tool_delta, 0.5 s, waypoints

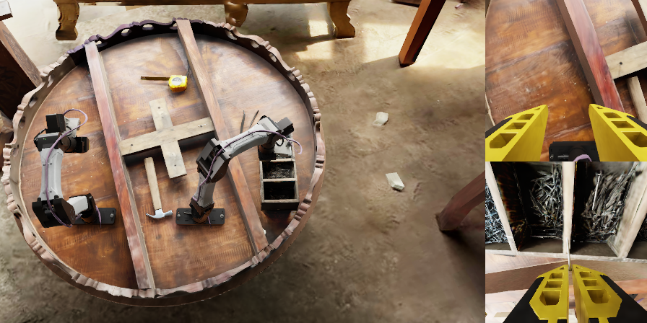R 92 1525 792, -3 100 9, 8 9 -99, 4. L -645 1450 802, 0 89 45, 100 0 -1, 49. Camera 1670, 0 89 45, 100 0 0

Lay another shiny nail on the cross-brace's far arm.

R322377514518499491497 L500500500500500500501
